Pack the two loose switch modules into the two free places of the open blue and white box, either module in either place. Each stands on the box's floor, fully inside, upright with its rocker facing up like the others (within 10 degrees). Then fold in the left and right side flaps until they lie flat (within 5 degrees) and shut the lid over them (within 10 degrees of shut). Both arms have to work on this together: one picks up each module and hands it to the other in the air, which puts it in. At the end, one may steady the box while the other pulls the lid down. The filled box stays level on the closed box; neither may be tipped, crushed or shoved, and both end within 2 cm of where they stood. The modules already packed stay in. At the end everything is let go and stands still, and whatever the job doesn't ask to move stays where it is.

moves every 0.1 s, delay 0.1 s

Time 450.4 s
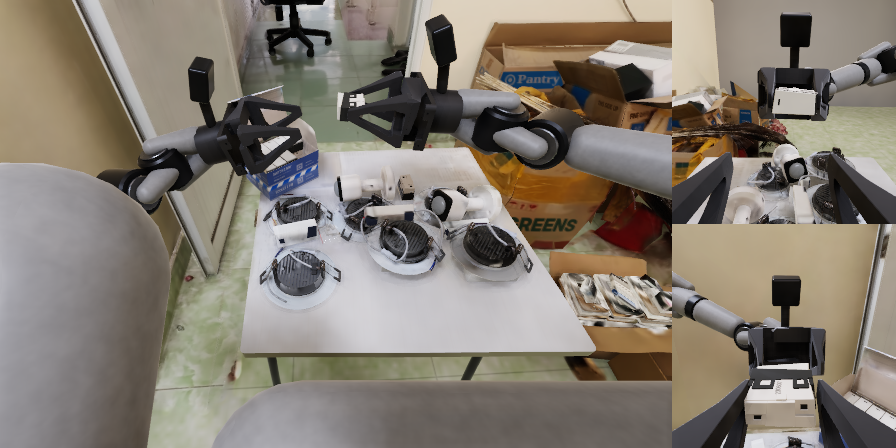C546 R504552355400492498498500600042e607540285 L488558356596474505505500400060e413548271

L511494499501502495500
R499499498 L510493501
R499500498 L508494501502500498500
L508494501
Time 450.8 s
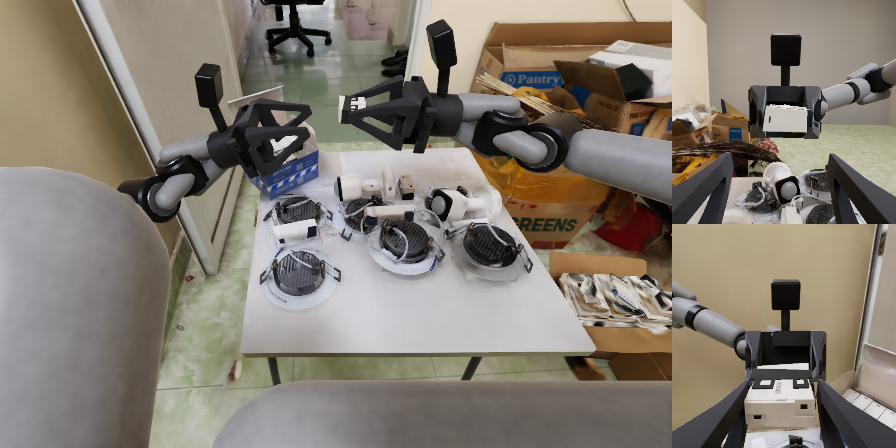C546 R504553355400492498498501600042e607541285 L492556356594466502501499400060e415553273

L508495501501501499500
L508495500
L508495500501501499500
L505497500e502505501
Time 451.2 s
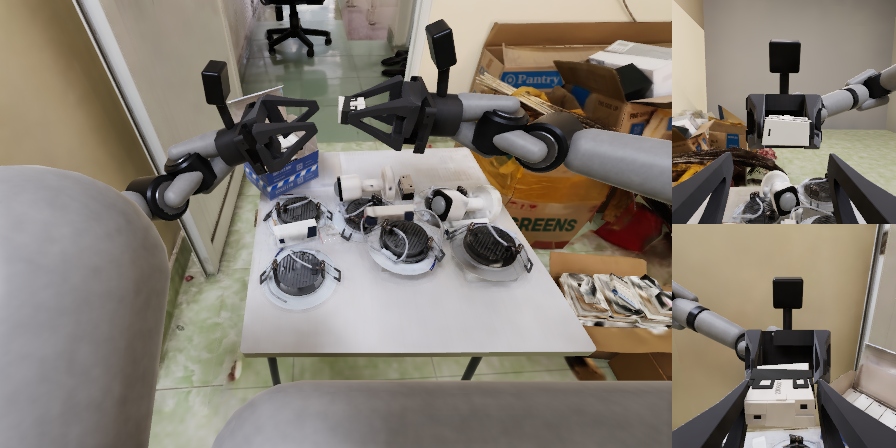C546 R504553355400493498498501600042e607541285 L494555356593464500500500400060e416554274

L504499500
hold
L500502502
L500501502
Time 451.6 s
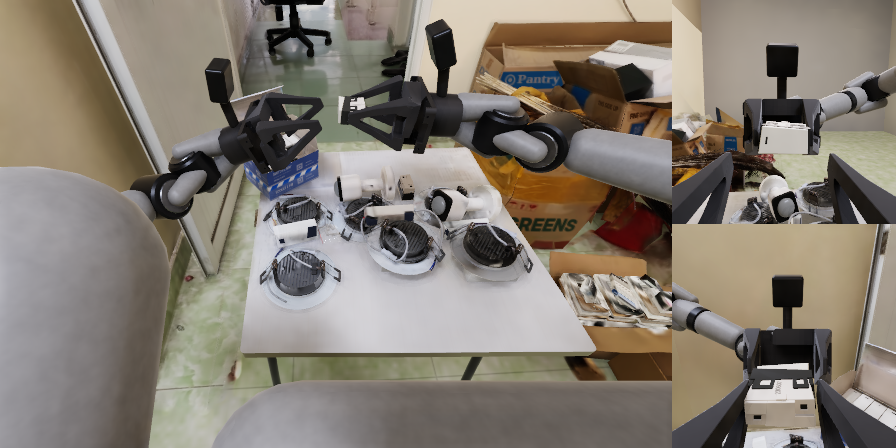C546 R504553355400493498498500600042e607541285 L495554355593463499499500400060e416555274

hold
hold
hold
hold
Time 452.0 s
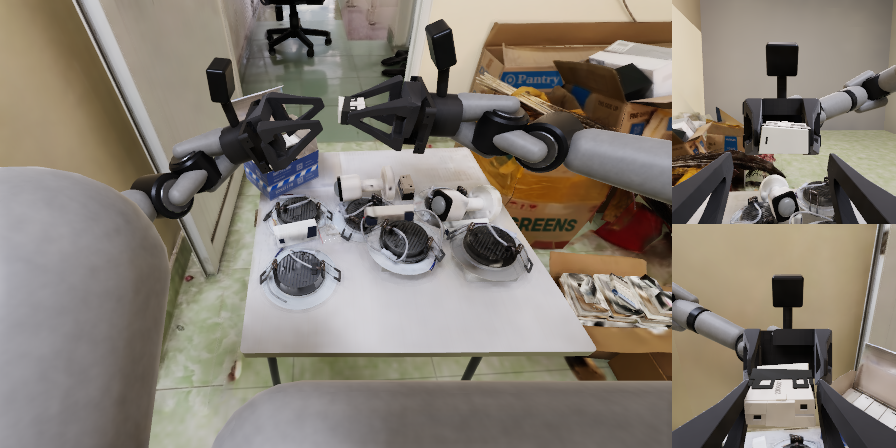C546 R504553355400493498498500600042e607541285 L496554355593463499499500400060e416556274

L506498500
L511497500500501500500
L513497499
L509497498
L507497498500502500500
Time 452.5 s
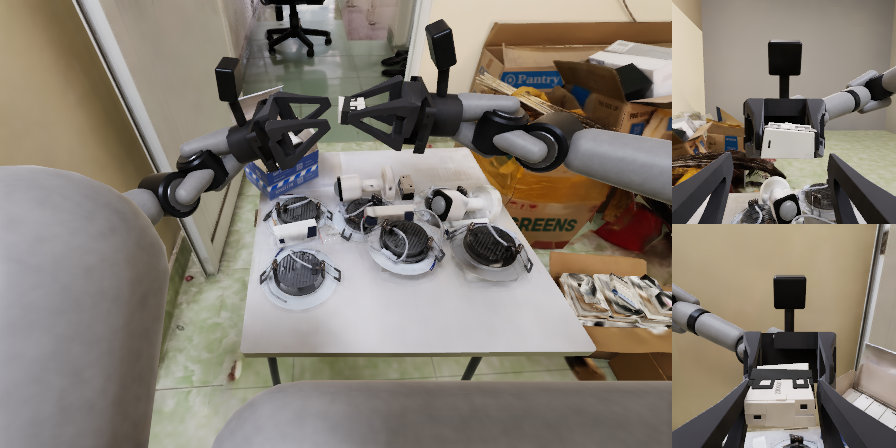C546 R504553355400493498498500600042e607541285 L498554356593463500500500400060e417556275

L508498498
L509498498
L508498499499501500500
L509497499
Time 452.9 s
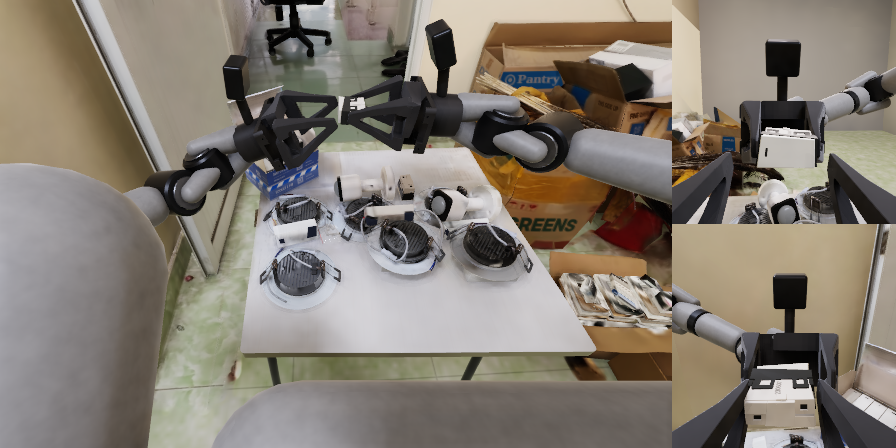C546 R504553355400493498498500600042e607541285 L501554356593464499498499400060e418557276

L507497498
L504498498
L502500499
L502500499500501501460
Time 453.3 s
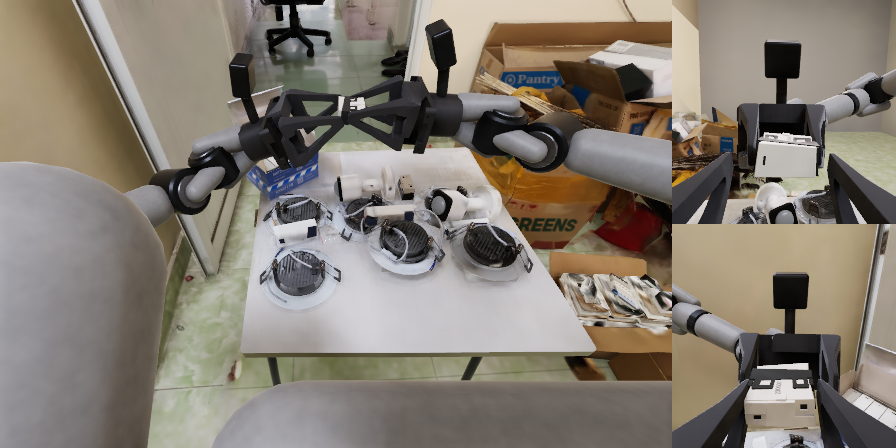C546 R504553355400493498498500600042e607541285 L503553356593463499498499400060e418557276

L501500499500501501460
L501499499500501500460
L501499499500501500460
L501499499500501500460
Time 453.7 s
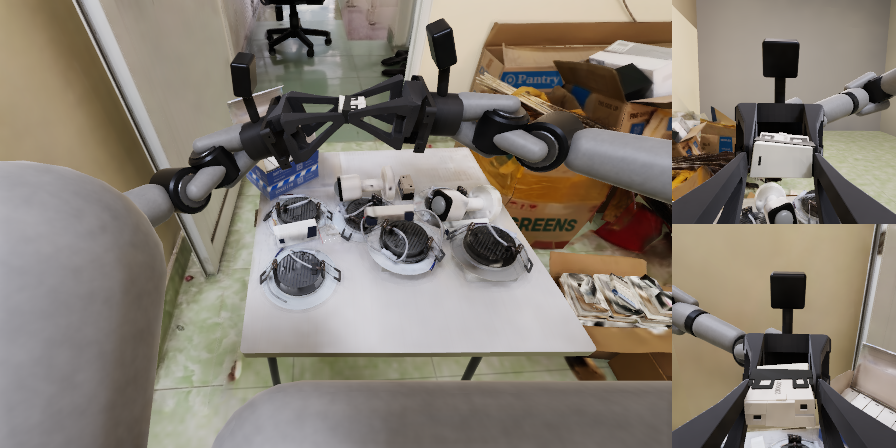C546 R504553355400493499499500600042e607541285 L503553355593464498498499400041e418557276

L500500499500500500460
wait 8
R500499500500500500520
R500499500500500500520
R500500500500500500518
